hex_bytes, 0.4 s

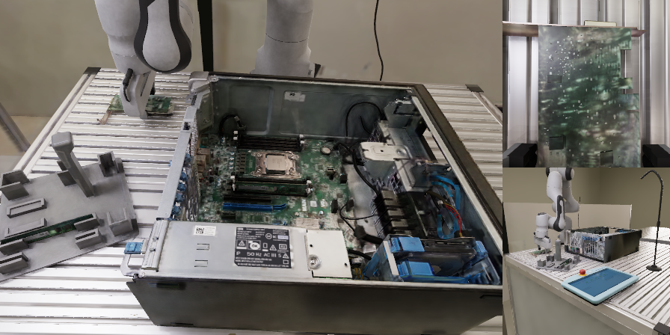R -242 456 645, -1 99 11, 0 -11 99, 78. Camera 478, 3 73 68, 100 -5 0

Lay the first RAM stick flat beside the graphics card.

7FB80C6CA7FA804805000
